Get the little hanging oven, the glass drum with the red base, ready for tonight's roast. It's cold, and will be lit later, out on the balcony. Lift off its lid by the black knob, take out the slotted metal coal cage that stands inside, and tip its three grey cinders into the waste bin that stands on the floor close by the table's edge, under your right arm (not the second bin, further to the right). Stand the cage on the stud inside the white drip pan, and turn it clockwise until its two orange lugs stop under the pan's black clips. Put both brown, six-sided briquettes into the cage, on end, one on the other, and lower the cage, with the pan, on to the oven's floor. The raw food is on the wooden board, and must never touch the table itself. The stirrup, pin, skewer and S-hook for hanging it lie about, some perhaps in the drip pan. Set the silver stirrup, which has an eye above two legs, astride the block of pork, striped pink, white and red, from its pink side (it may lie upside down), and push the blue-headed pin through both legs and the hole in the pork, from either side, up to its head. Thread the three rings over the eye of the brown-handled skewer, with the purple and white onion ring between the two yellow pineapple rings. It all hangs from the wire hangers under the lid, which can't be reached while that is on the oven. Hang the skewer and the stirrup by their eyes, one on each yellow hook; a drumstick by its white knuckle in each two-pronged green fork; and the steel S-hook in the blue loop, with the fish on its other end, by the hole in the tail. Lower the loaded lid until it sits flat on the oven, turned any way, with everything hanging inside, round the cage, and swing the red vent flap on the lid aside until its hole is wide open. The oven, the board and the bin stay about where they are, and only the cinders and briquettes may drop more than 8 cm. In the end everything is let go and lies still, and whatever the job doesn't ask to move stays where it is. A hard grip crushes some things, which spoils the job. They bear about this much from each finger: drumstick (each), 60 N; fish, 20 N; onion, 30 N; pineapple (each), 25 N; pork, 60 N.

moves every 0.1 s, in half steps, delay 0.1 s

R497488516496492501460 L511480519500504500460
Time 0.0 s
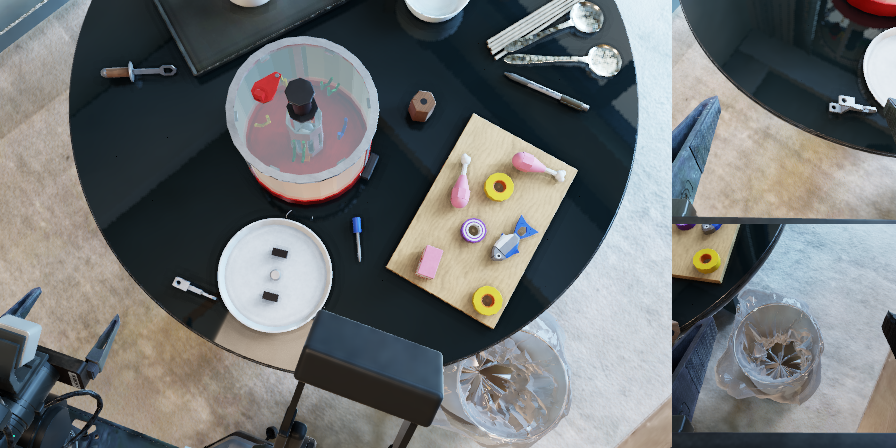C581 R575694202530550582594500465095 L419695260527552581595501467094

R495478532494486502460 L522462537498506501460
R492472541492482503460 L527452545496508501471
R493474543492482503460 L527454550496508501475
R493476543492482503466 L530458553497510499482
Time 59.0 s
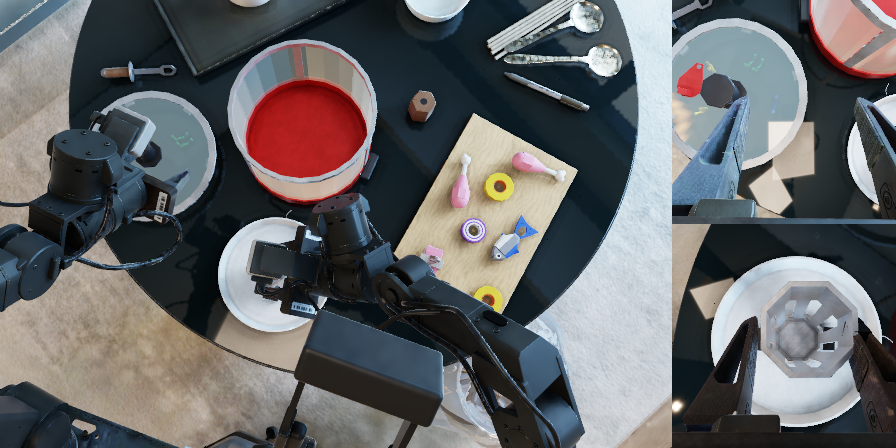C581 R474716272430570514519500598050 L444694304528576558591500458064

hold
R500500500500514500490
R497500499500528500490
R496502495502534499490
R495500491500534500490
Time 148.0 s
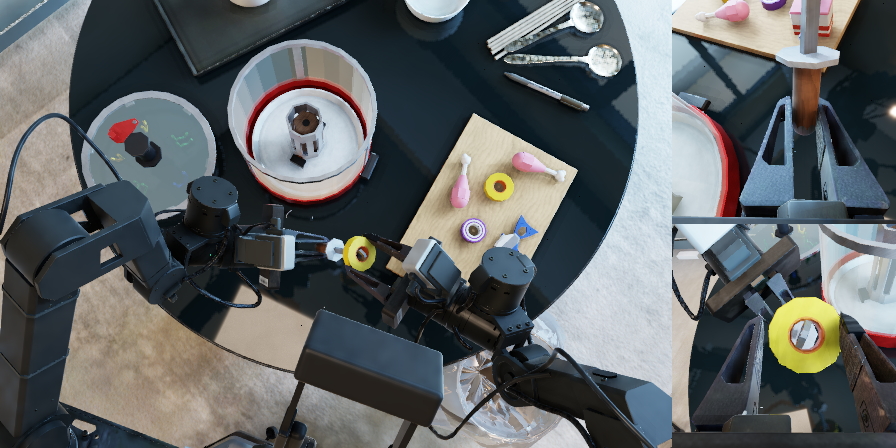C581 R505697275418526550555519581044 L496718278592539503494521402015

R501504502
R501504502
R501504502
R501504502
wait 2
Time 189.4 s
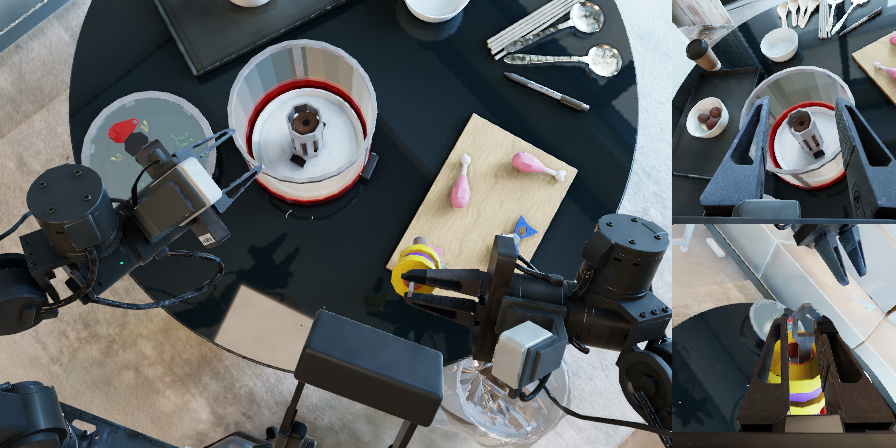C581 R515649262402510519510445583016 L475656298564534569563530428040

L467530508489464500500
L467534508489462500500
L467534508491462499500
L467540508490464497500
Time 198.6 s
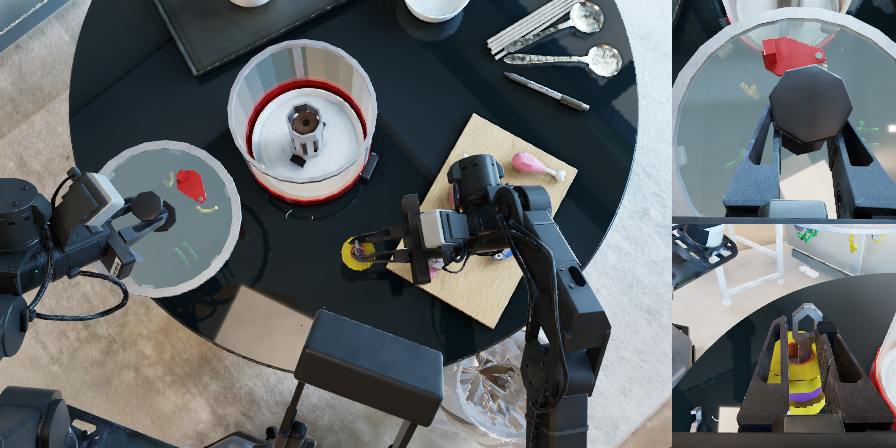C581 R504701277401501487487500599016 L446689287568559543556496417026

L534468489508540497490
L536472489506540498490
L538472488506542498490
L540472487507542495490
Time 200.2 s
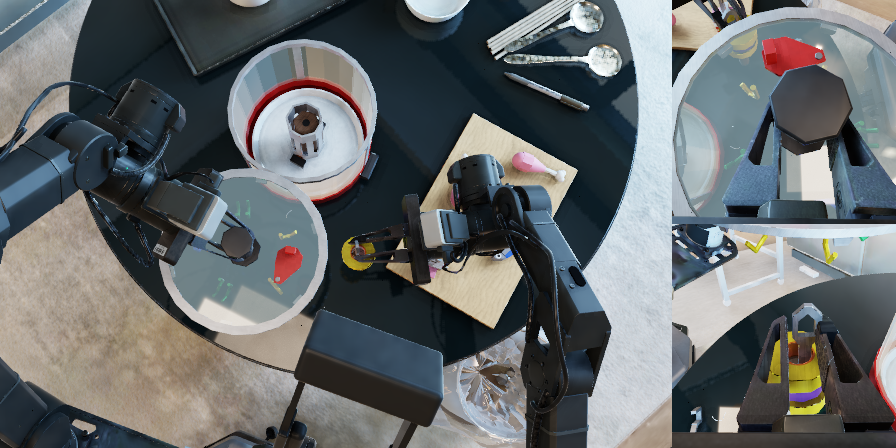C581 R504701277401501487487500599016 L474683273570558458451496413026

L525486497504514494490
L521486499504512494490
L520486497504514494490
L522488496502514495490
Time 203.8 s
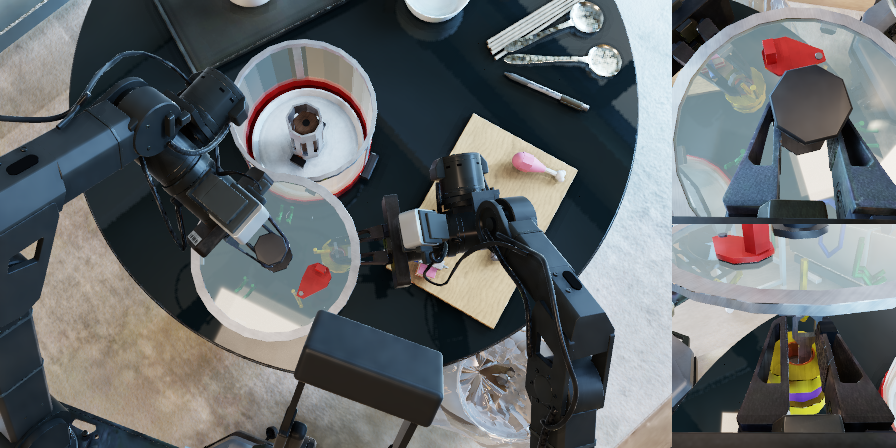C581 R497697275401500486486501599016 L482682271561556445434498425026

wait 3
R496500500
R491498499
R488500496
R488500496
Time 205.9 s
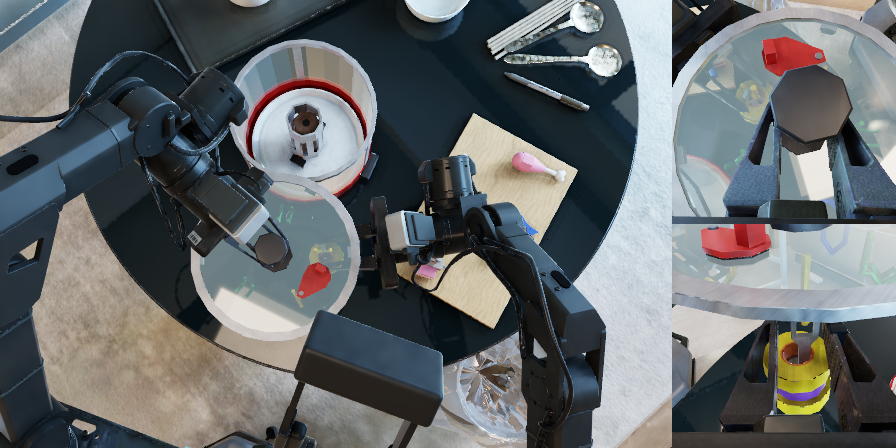C581 R493699275401500486486501599028 L482682271561556445434498425026

hold
hold
hold
hold
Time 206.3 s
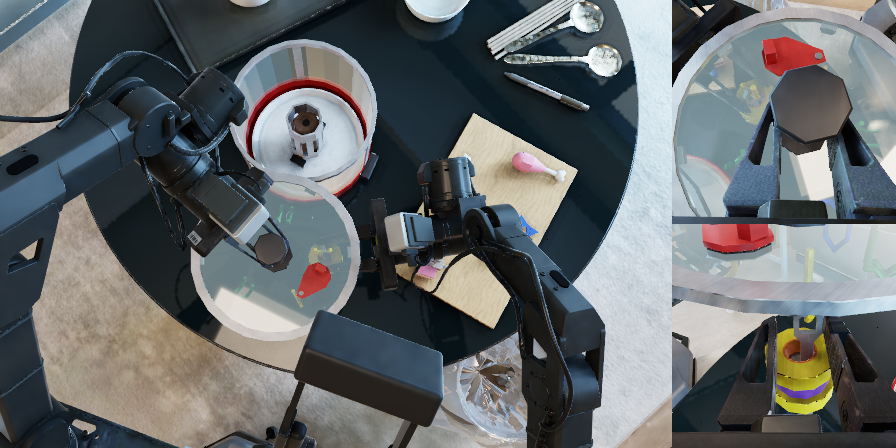C581 R493700275401500486486502599028 L482682271561556445434498425026

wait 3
R530498506502504499500
R560498512502508499500
R559498515500508500500
R554504512497508492500
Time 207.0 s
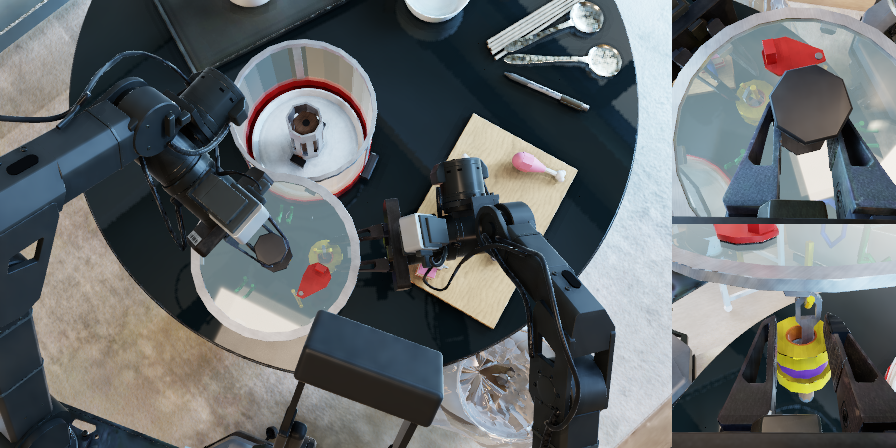C581 R501700276401500490490501599028 L482682271561556445434498425026

R548508504494508483500
R537512497491506471500
R526510495489506466500
R514510491489506464500 L501478502500492500490
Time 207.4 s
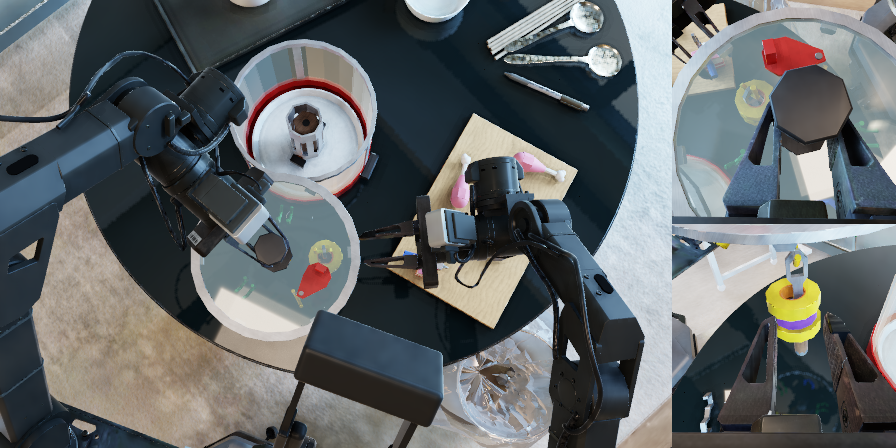C581 R508702276402517493495508600028 L482682271561556445434498425026

R513512489489508464500 L501454502500484500490
R514512491491512465500 L500436500503480497490
R515512490492514467500 L499434498505480496490
R515514488493518469500 L499462498504488499490
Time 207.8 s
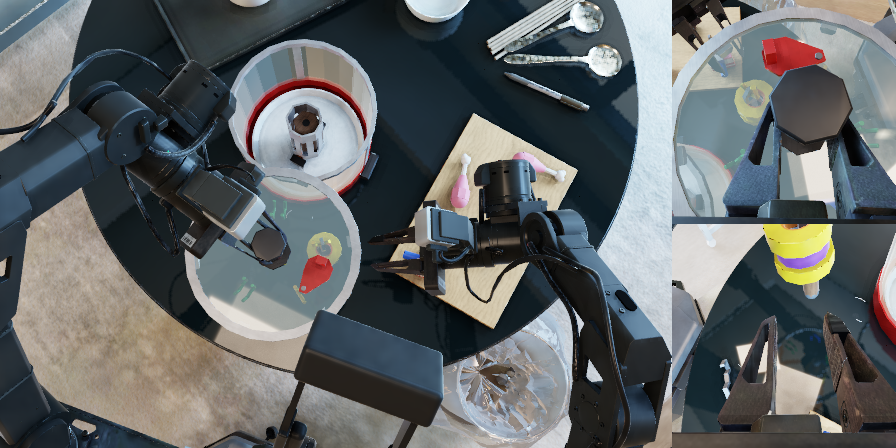C581 R511705275409541499506516599028 L482672272568557453445497417026

R515514490493520469500 L501486497
R513512489493524470500
R513512489494526472500
R513512489497526474500
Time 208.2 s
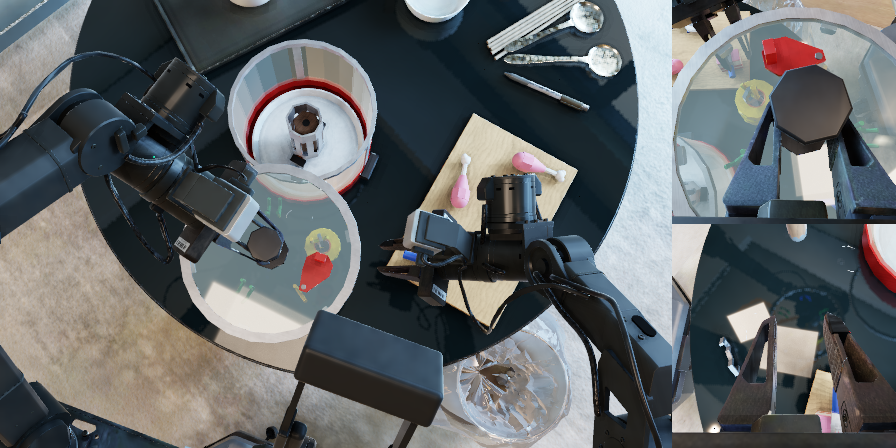C581 R515707274421560511527517595028 L482670271569557455446499416026

R513514489497528475500
R513512489499530479500
R512512487499532481500
R513512489500534483500
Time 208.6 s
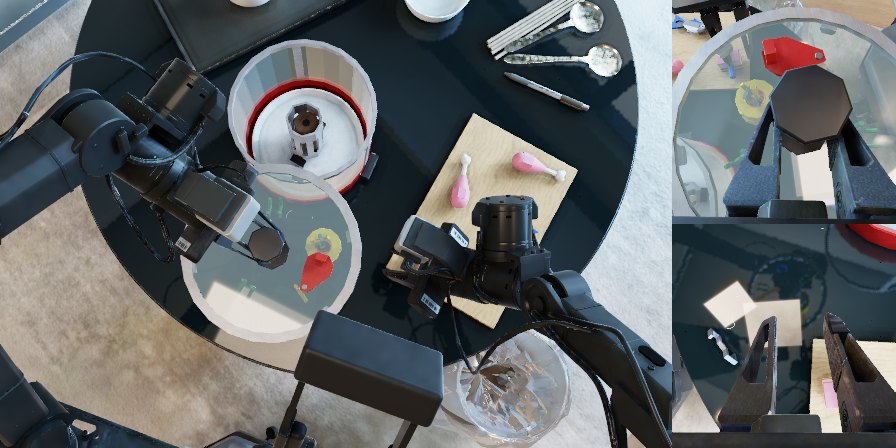C581 R518710273438573529553512584028 L482670271569557455446499416026

R512514487500534483500
R513514489501534485500
R510512488502534489500
R511512490503536490500
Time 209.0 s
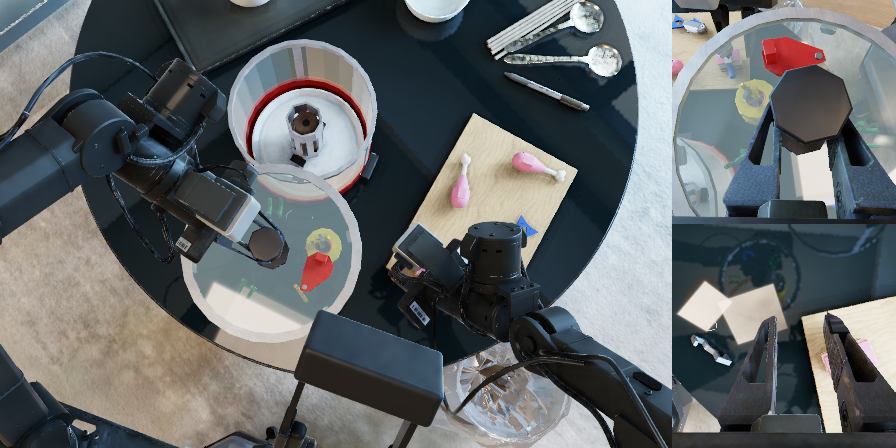C581 R521712273453578541571506570028 L482670271569557455446499416026

R510512488505536492500
R510512488505536492500
R510514488504536494500
R509514490507536495500
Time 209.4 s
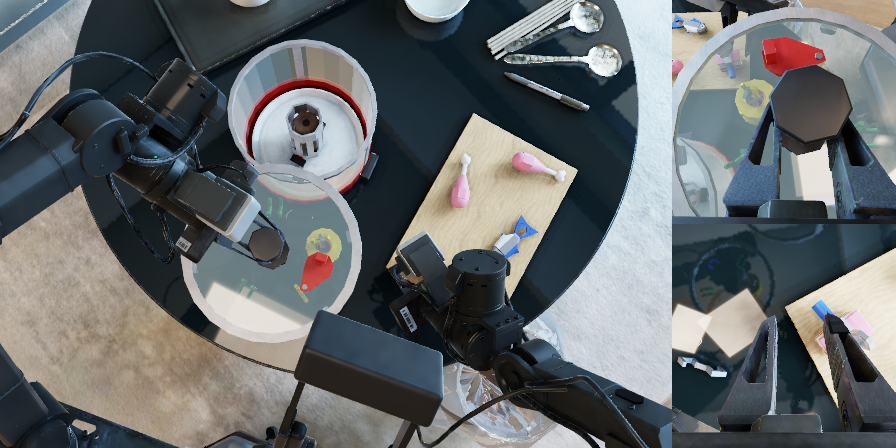C581 R524714271471579554588500548028 L482670271569557455446499416026

R511516490507536495500
R508516486508536497500
R508518486508536499500
R508518486508536499500
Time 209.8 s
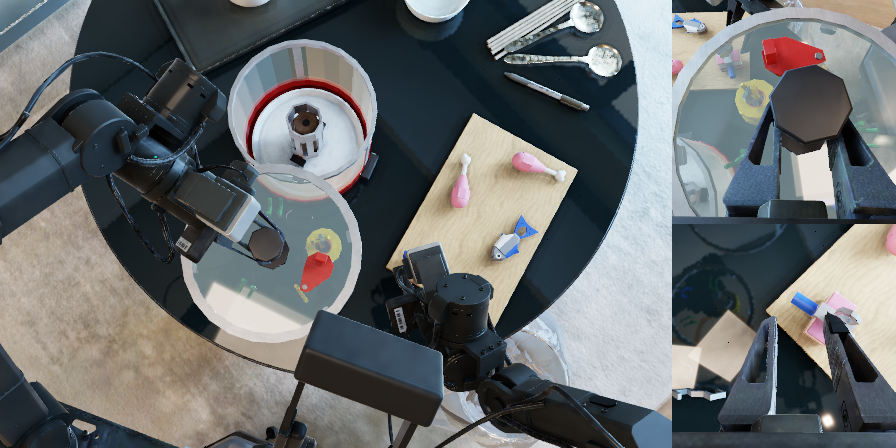C581 R527716271489575566598496521028 L482670271569557455446499416026

R508516488509536501500
R507516489509536501500
R508516488510536503500
R501514491505518502500
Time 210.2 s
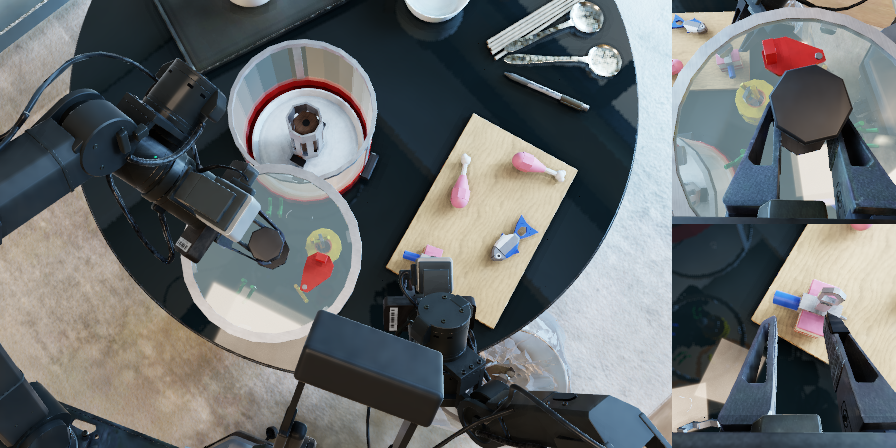C581 R530718270507570571600497494028 L482670271569557455446499416026

R504512492506518500500
R509510495510530503500
R504512492507520502500
R503514490506520500500
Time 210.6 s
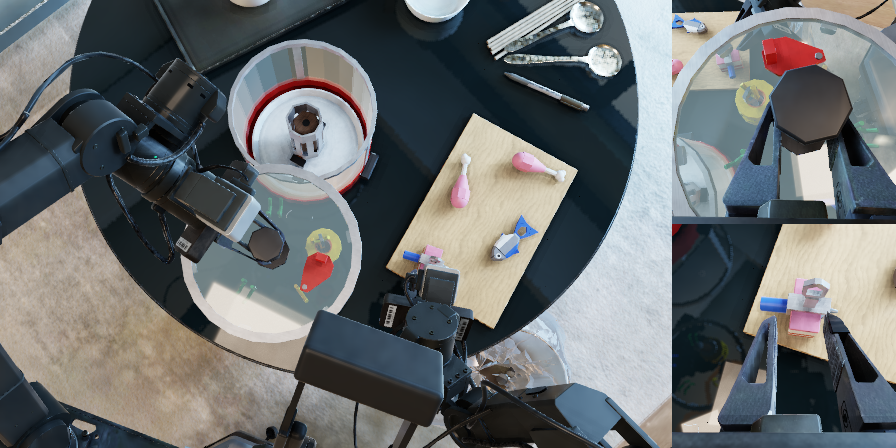C581 R531719269516566573598499479028 L482670271569557455446499416026

R510510492510530503500
R502512493505520502500
R498510494
R499504498
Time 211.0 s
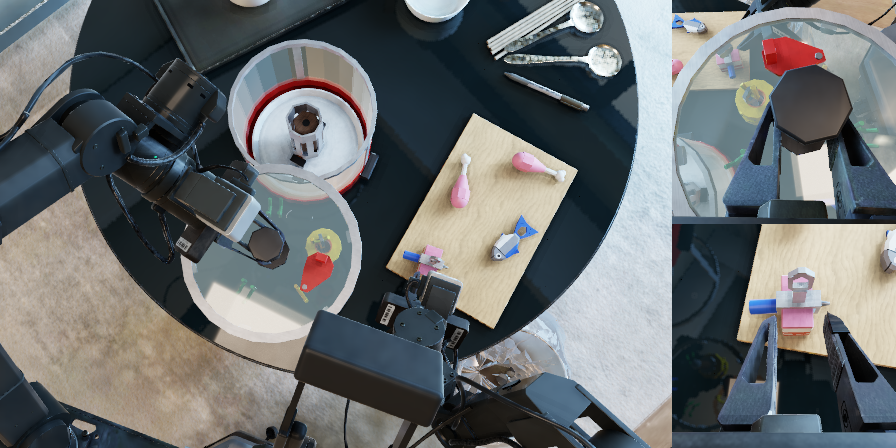C581 R532721268525563573594501466028 L482670271569557455446499416026

hold
hold
R504514511499498498500
R506524523497496499500
R510530526495496498500
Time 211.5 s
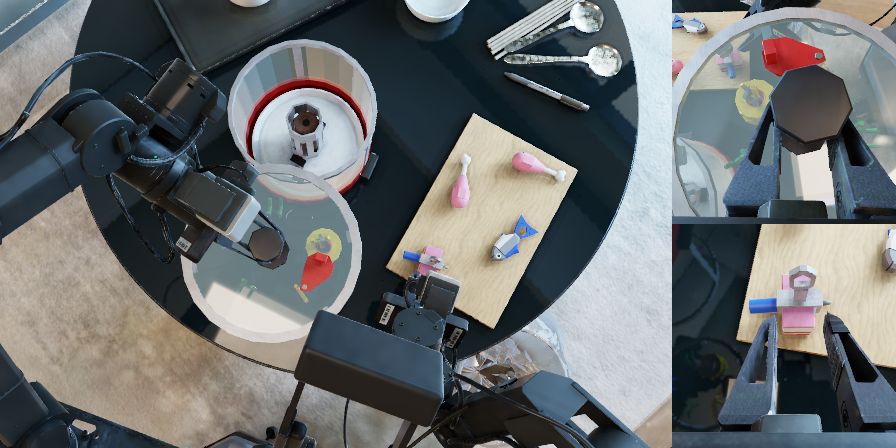C581 R533723269525564573594501467028 L482670271569557455446499416026

R510518520
R506514517
R506514515
R505514513
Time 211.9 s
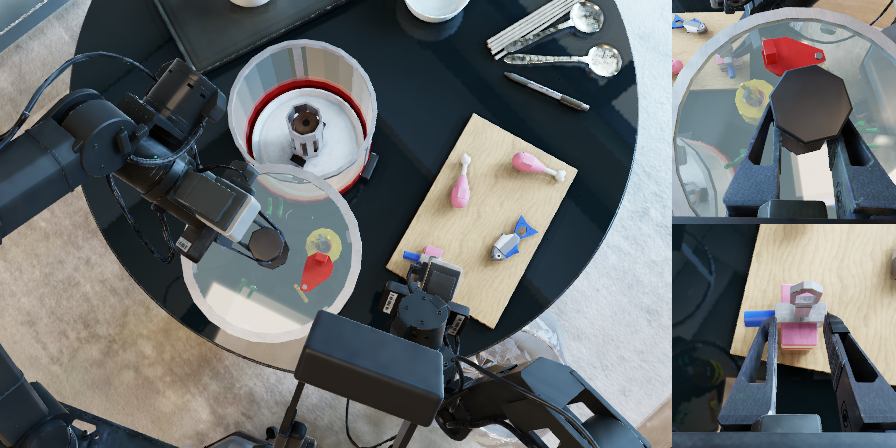C581 R534726273525564572595500468028 L482670271569557455446499416026

R503508508
R503508509
R504510511
R505512513
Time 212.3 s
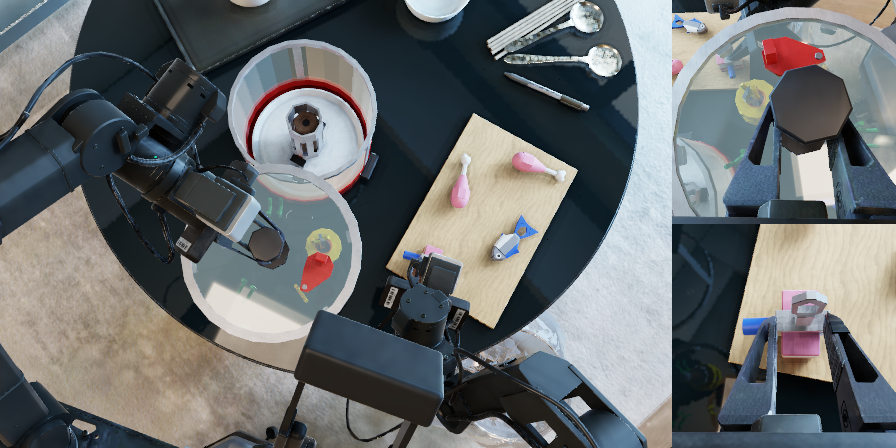C581 R535727274525565572595499468028 L482670271569557455446499416026

R504510511
R503506508500498500495
R503504501497498499495
R502504499497498499490
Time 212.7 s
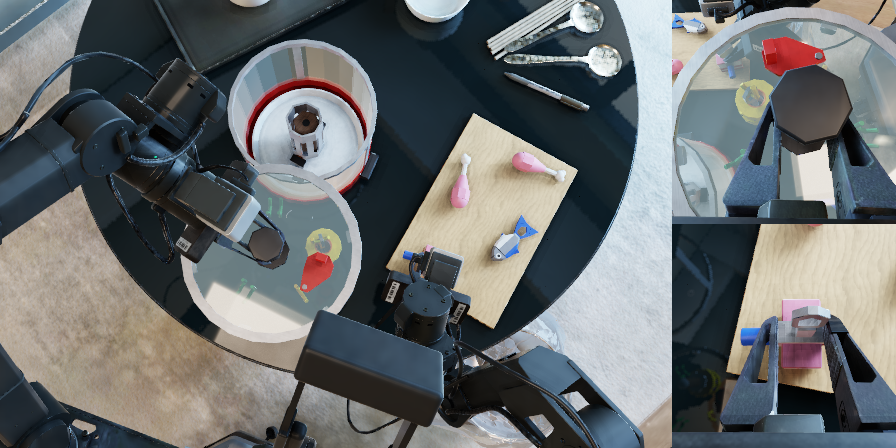C581 R535728276525564573595500468024 L482670271569557455446499416026

R502504499497498499490
R502504499499498498490
R502504499499500498492
R502502499500500500493
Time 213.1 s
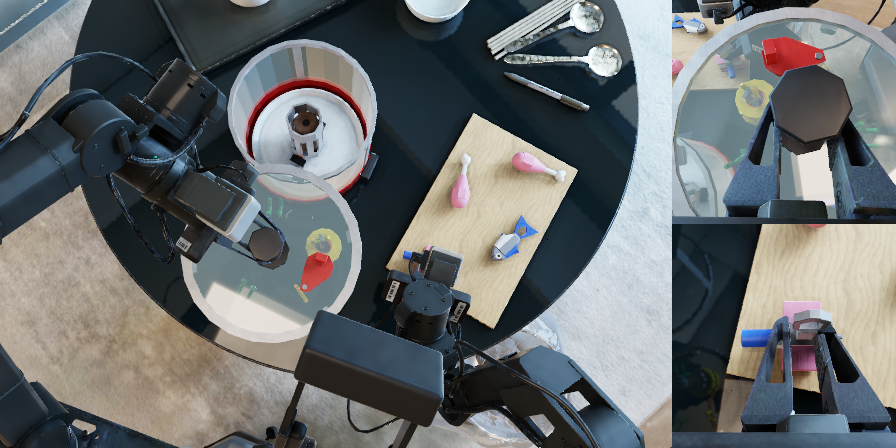C581 R535728277525564573595500468010 L482670271569557455446499416026

R499502498498500501495
R499502498500500500495
R500502500500500500495
R499502498500500500505
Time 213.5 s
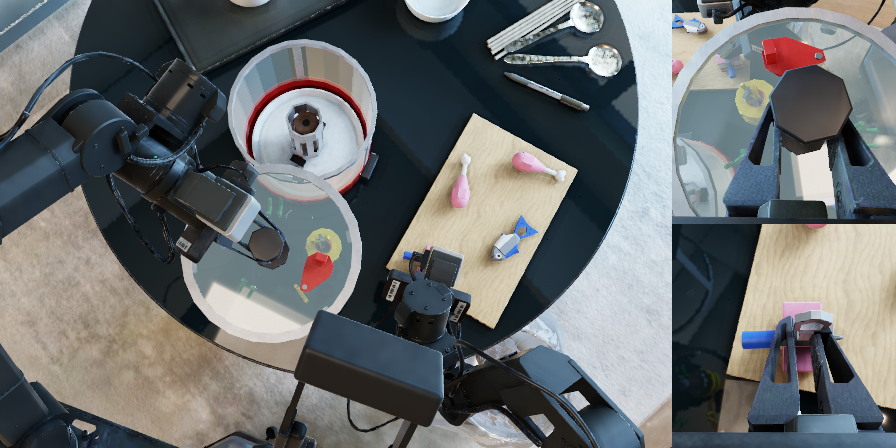C581 R535728277525564573595500468009 L482670271569557455446499416026

hold
hold
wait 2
R497472499 L501500502500486500490
R497442499 L501500502500470500490
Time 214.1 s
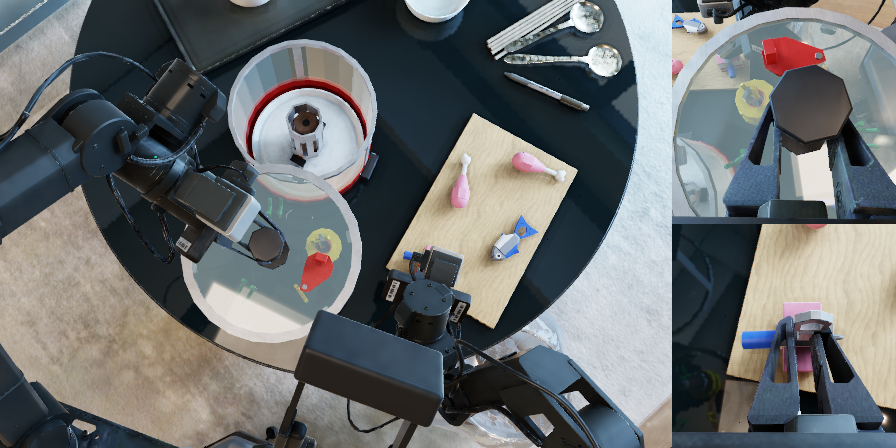C581 R535728276524565572595499469010 L483671272570557457449497414026

R496444501 L497494499504478499490
R481434501511488507500 L496490495505494496490
R469432490513476506500
R456438478515466507500
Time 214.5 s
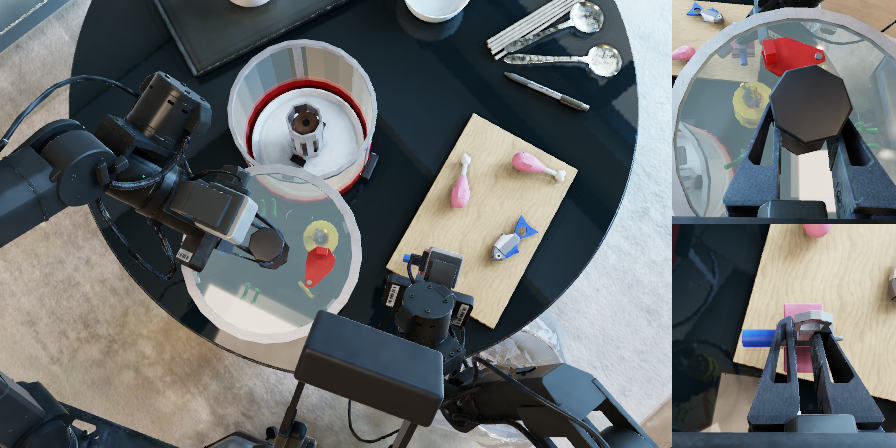C581 R532719274518565574597498477010 L482671271574557464458498409026

R453448477518464508500
R454460472515462507500
R455460472515462507500
R454458474515464507500
